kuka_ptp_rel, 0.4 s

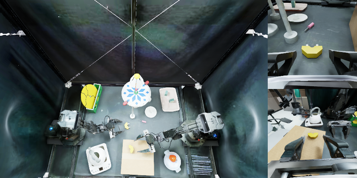R joints 9 1 52 -15 -37 10, -107 -33 141, -31 90 -30, 95 32 0, 67. L joints -1 16 63 -16 -58 4, 47 81 41, 21 -90 -38, -97 -23 -1, 66. Camera -204 -2 1250, 43 0 -90, 1 -100 1

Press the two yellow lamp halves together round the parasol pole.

R: PTP_REL {A1 0.75, A2 2.88, A3 -2.59, A4 0.84, A5 -0.04, A6 -0.98}
R: GRIP(67.0)
L: PTP_REL {A1 2.24, A2 1.72, A3 -1.99, A4 3.38, A5 -0.39, A6 -0.97}
L: GRIP(66.5)
